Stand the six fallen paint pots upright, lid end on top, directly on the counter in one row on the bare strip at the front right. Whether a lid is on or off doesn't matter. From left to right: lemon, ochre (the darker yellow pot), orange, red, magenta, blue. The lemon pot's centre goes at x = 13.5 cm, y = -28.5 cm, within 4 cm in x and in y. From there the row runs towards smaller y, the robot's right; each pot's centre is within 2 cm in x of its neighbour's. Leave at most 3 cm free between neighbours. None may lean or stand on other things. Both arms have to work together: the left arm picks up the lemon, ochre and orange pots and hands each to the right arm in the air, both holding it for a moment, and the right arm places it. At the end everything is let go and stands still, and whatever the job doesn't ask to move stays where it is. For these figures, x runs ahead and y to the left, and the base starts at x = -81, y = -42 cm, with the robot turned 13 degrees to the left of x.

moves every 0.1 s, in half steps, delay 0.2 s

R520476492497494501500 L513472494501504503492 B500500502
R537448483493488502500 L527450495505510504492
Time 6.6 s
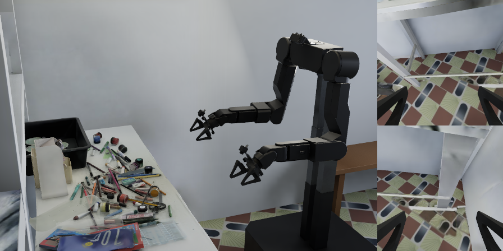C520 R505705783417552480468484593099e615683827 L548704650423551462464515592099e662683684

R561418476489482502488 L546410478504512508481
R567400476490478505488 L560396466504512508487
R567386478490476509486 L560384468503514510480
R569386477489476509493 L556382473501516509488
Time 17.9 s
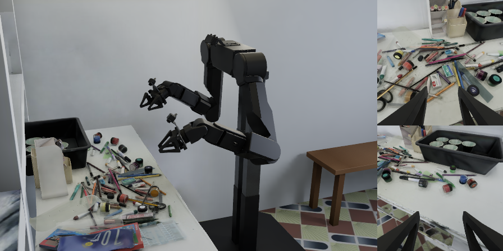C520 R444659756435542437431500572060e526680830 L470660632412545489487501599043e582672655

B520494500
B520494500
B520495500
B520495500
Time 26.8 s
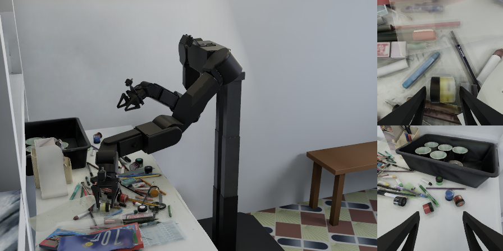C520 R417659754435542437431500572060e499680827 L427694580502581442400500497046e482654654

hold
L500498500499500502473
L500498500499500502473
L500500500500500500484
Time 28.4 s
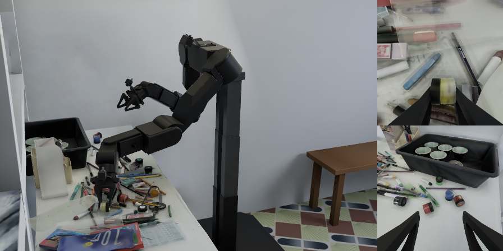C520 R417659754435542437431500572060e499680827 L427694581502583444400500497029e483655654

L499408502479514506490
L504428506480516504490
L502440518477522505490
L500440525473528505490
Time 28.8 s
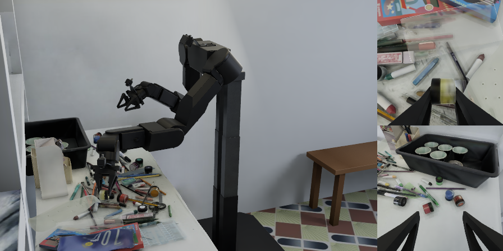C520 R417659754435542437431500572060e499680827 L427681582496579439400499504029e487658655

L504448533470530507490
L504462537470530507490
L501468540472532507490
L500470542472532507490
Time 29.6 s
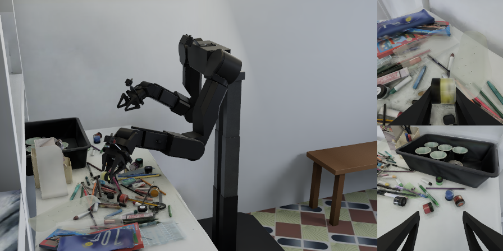C520 R417659754435542437431500572060e499680827 L427670595461552424411501546029e509674661

L503482546473532505490
L503482546473532505490
L506488544473532504490
L503488547473532504490
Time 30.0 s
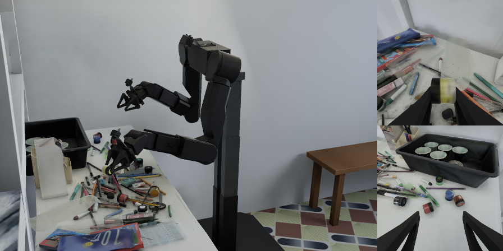C520 R417659754435542437431500572060e499680827 L427668601446539426421506561029e520677661

L505488546473532504490
L505490548475534504490
L505490546473532504490
L505490546473532504490
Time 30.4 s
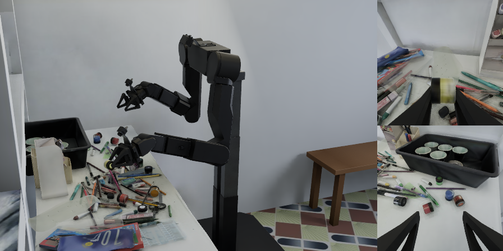C520 R417659754435542437431500572060e499680827 L427666609429524434436516575029e532678659

L502492549474532502490
L504492550474532502490
L504492550475532504490
L504494550476532502490
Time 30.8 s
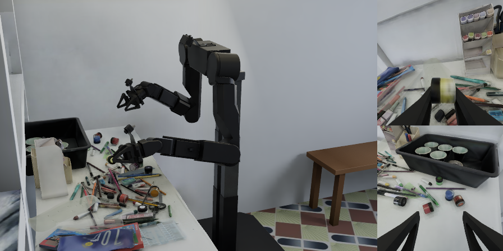C520 R417659754435542437431500572060e499680827 L427664617415511448452529583029e542675655

R501498485 L504498550474532502490
R503498472 L504496550474532502490
R507494448 L504498550474532502490
R512490428496496499500 L504498550474532502490
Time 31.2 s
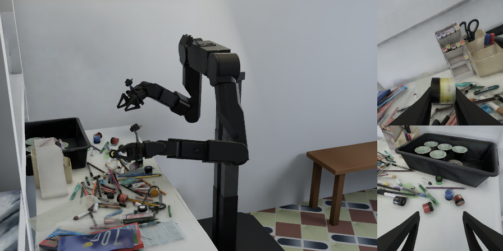C520 R417660754434543438431499572060e499680826 L427663626406500467470542585029e549671649

R513488431492484499500 L505500548474532502490
R509490444491476501500 L505502548474532502490
R503500461494474500500 L505506546475532500490
R500506470496474501500 L505508546475532500490
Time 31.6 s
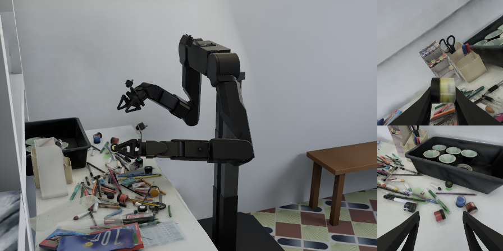C520 R419658742438541433427501568060e496683819 L428660635401491489486557581029e553666643

R500506475497476501500 L505506542475530500490
R500506477498476499500 L503508539475530500490
R499502472496474499500 L500504538474530502490
R496504475496474501500 L498500535474530502490
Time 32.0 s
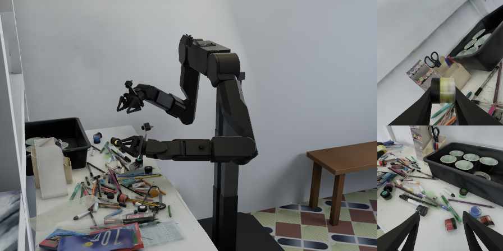C520 R421657735453536419414504552060e489681822 L429660646402489517504572569029e554660636

R498506474496474501500 L498500537474530502490
R498510476498476499500 L498502535474528502490
R498506474496476499500 L498502535475528504490
R498504474496474499500 L500502536473530504490
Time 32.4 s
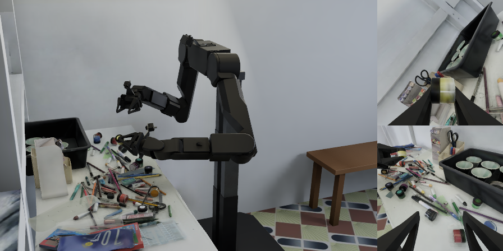C520 R422657731467532411407505537060e483678825 L430659653407491537514582555029e551655631

R500508475496474499500 L500504536474530502490
R498508476498476499500 L501500534474530502490
R500510477496476499500 L500500536474530502490
R500506475496474501500 L500500536473530504490
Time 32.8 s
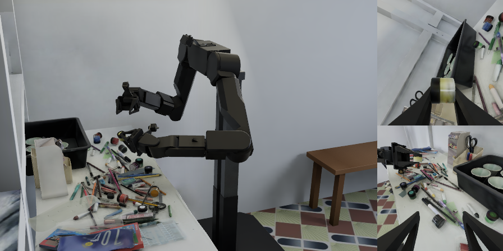C520 R423656726484528405402506519060e474676825 L431658662418496557521591536029e547650627

R498510476498476499500 L498500535475530504490
R498510476496476499500 L498500535476528502490
R500508477496476499500 L498502535474528502490
R498512476499476497500 L502498537473530504490
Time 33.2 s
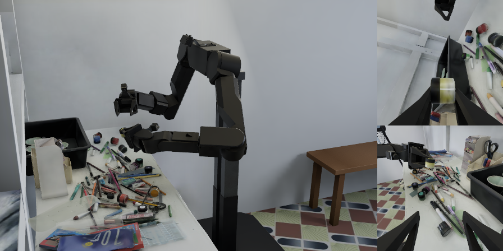C520 R425656721501523403400505500060e466673824 L431658670433505574523596514029e540646623

R500508475496476499500 L503496539475530506490
R498510474496476499500 L503496541475530506490
R503510473497476497500 L503496552475532504490
R502508469497478497500 L500492561475534504490
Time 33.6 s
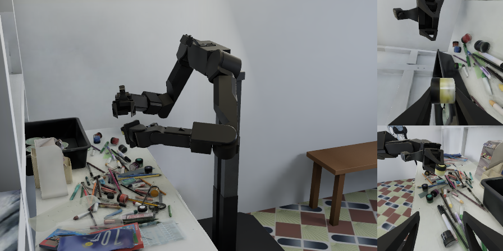C520 R426657717518520404402503482060e458670821 L432658677448518584522597492029e533642621

R507506462497484497500 L497494577481530506490
R507506460497490497500 L494498587487524506490
R512506466498492499500 L499504584490520503490
R505504479 L501498551495512502490
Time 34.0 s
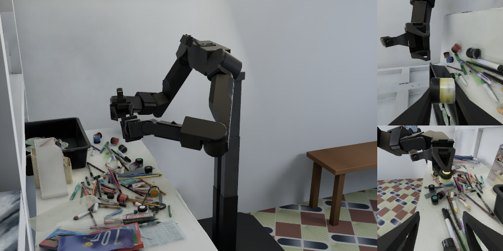C520 R427658712531517406405504469060e452667816 L432659686463532587517595473029e524640620

R507502475 L495496539499506504490
R508504469 L493504538
R514502465 L493506544
R513502468 L496502543
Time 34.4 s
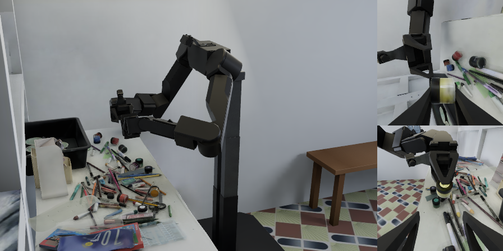C520 R429659708533517407406503467060e452668812 L431660695468534588515594469029e518641622

R507502479 L497500528
R506504481 L499496521
R506504481 L501494515
R508504477 L499494515
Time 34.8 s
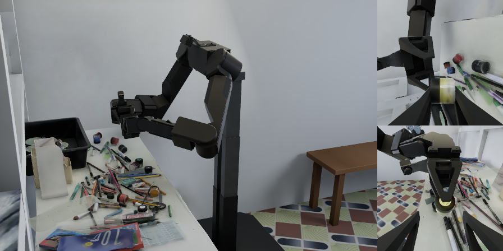C520 R430659705533517407406503467060e452669808 L430661698469534589515594469029e516643624

R508504475 L499494515
R510504476 L500496513
R508502484 L502498507
R506502489
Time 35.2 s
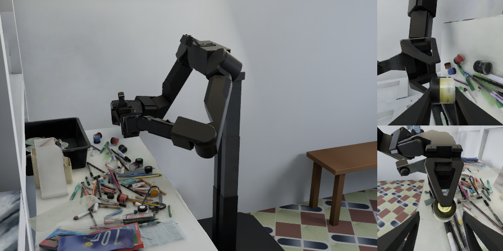C520 R431660702533517407406503467060e452670807 L430661700469534589514594469029e515643624

R503502492
R503502492
R503502492
R503502492
R502500494
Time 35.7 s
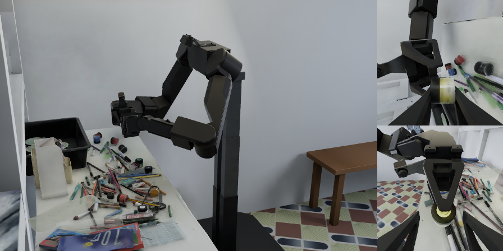C520 R431660701533516407406504467060e453670806 L430661700470534589513594469029e515643624

R501498496
hold
R503500492
R505500487
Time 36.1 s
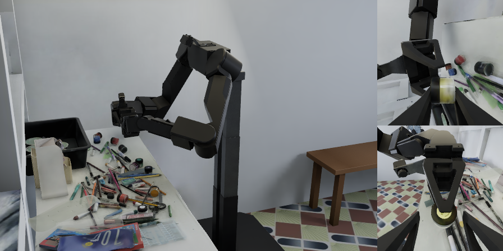C520 R431660701534517407406504466060e452670805 L430661700470534589513594469029e515643624

R505500487
R503500492
hold
hold
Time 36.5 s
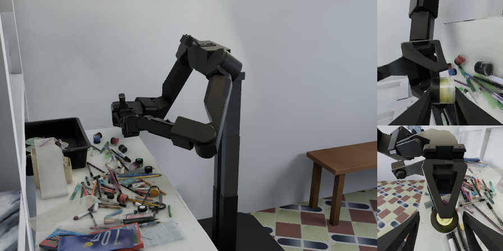C520 R432660698534516407406504466060e453670804 L430661700470534589513594469029e515643624

hold
R497500501500500500486
R494500500500500500486
R494500500500500500468
R498500499500500500477
R500500500500500500487
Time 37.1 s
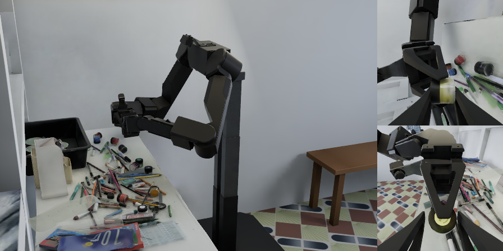C520 R431660698534516407406504467040e452670803 L430661700470534589513594469029e515643624

R500500500500500500490
R500500500500500500490
R500500500500500500490
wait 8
L500498500500500500524
L500498500500500500524
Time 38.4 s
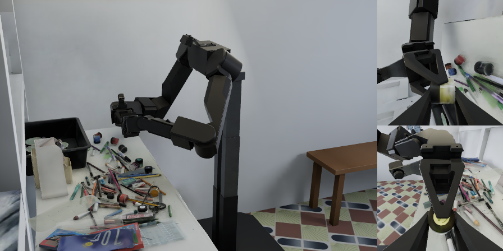C520 R431660698534516407406504467032e452670803 L430661700469534589514594469029e515643624

L500498500500500500518
hold
hold
hold
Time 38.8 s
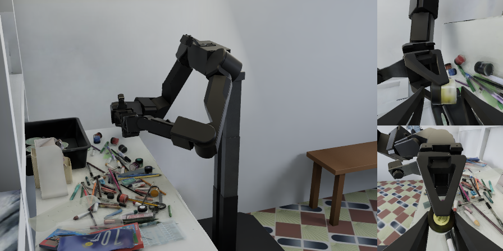C520 R431661698534517407406504467032e452670803 L430661700469534589513594469051e515643624

hold
R497504527 L508492475
R493510551502502501490 L514482452
R496520549512510502490 L521484427493498502500
R503524541518516504490 L522488410488496504500
R521514524514514507490 L524486411487496506500
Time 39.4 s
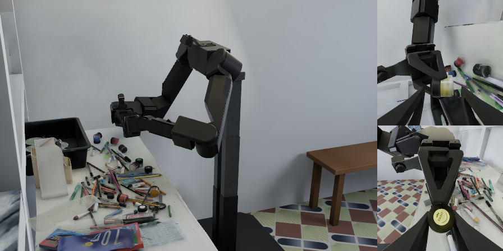C520 R430662702532519407405504468032e453670806 L433660697472534590514594469051e517641622

R518500515506508506490 L514490441492496504500
R517502512509510505490 L516502442484498505500
R513512513517516506490 L523508434477500507500
R525514515516516508490 L527510421475498506500
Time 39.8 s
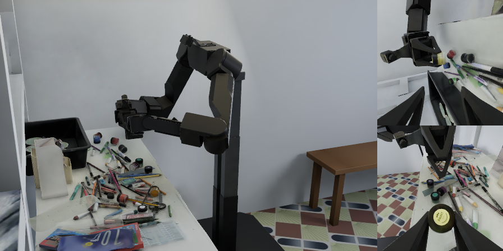C520 R432665705523528407403505477032e458672811 L436658685470539587511592462051e525634617

R530512512514518507490 L529510415471498505500
R528512510514520507490 L529512421471500505500
R530508506511518506490 L527510427473500504500
R532508500507518504490 L530512426472500501500
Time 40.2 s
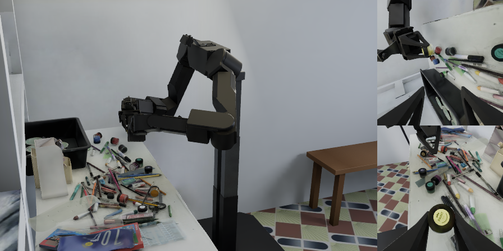C520 R434670707509543410400503492032e464675813 L441660672468552579505584447051e531627613

R530512500508522503490 L529514421470500500500
R529514502506522500490 L528512425473500499500
R528516499502522501490 L527512422472498495500
R521520501500524500490 L528514419470500494500
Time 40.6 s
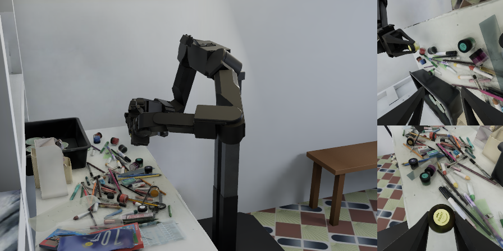C520 R438675707492551415400500509032e475680812 L447662658469567568501571430051e538619611

R521520501499520497490 L525512422474498495500
R517520500496520499490 L525514415473496493500
R511520499494524500490 L530516413467498491500
R517520500495518496490 L523510426475496492500
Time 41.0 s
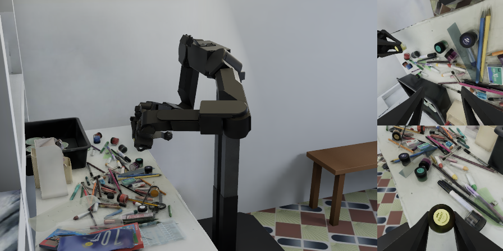C520 R439680707477552418403498525032e487684810 L452665647473579555500557418051e541614609

R517532500498510495490 L524508424474498489500
R505540498496508499490 L527512416468500487500
R506542500 L522508429477496492500
R511552499504502495490 L525508426476496490500
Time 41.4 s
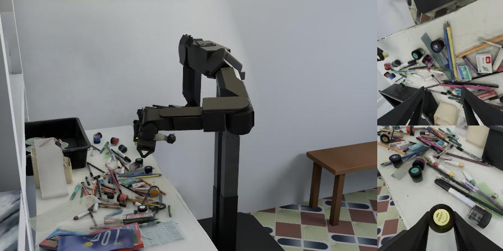C520 R441684707470549418406499534032e494685808 L456667637479589541501542409051e543610609

R505546498 L532514418469498485500
R506538500 L522508436479496488500
R510536501504498495490 L525508433477496488500
R509530499 L531514422468498483500e499474497
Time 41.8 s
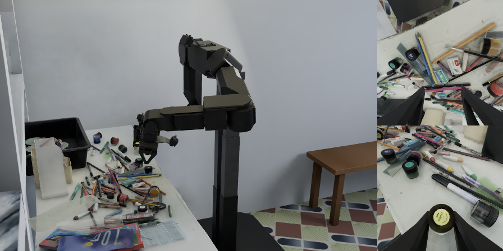C520 R440691706468549419407500536032e497685809 L460669625486596523502523403051e544607609

R508524501 L525510439479494487500e499472497
R508518503 L520522448484494490500
R508508503 L520540454486496491500
R508508503 L523548457485496488500
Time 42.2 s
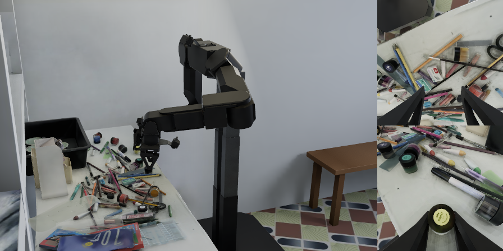C520 R440694706469549419407501536032e497685809 L463671617493599509501509400051e543605608

R508508503 L520542467489496490500
R508508503 L514532484496496492500
R508508503 L510532489499496496500
R506506502 L508532488e490496499
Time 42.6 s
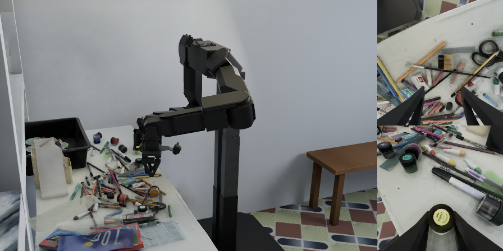C520 R440694706469549419407501536032e497685809 L465676611497600500502500400051e542605608

R504504501 L512534489500496494500e487496500
R502504501 L508524488499496496500
R502504501 L498514487
L500514487
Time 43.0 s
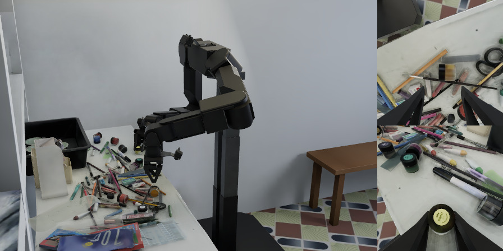C520 R441694706469549419407501536032e497685809 L467682611500600501501501400051e540605608

L504520489
L506520489
L508518488
L510514489
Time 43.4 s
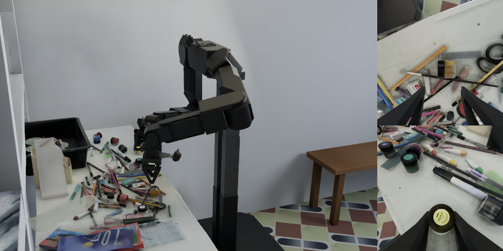C520 R441694706469549418407501536032e497685809 L465683611497600501502501400051e540606608

L510512489
L510512491
L510512491
L507508492
